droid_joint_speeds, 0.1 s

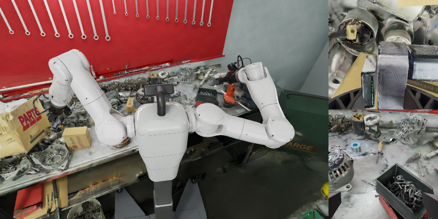R joints 5 27 18 -115 74 52 38, 365 -413 349, 76 32 -56, 39 -92 0, 80. L joints 108 68 -50 -109 -32 1 -22, 310 611 198, 16 53 -83, -99 12 -12, 37. Camera -577 62 958, 76 -10 -65, -13 -99 0

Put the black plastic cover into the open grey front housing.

[0.00, 0.00, 0.00, 0.00, 0.00, 0.00, 0.00, 0.00, -0.18, -0.24, 0.77, -0.08, 0.82, -0.46, 0.49, 0.69]
